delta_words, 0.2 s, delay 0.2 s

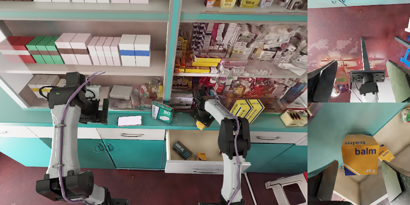R 302 809 553, 32 91 26, 70 -4 -72, 78. L -253 557 387, 4 90 44, 100 -1 -6, 87. Camera 1067, 0 75 67, 100 0 0

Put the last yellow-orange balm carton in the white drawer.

R right 6 down 21 away 11 tipaway 2 ccw 1 close 6 L right 0
